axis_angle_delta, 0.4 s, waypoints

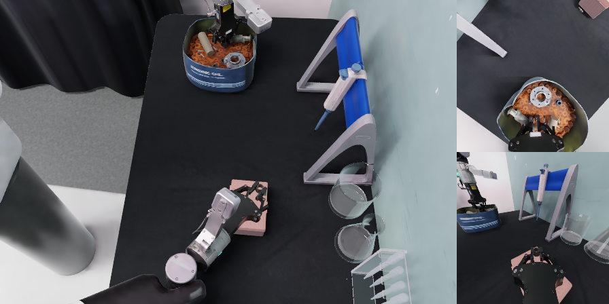R 558 69 68, 53 83 -16, 85 -53 1, 15. L 437 482 96, 5 -5 -100, -70 -71 0, 10. Camera 533 -286 888, -6 48 -88, 99 12 0

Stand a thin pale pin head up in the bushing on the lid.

right gripper: 0.0
left position: 0.0 -0.1 -1.4; rotation: -0.70 0.57 0.44 0.1; gripper: 1.0
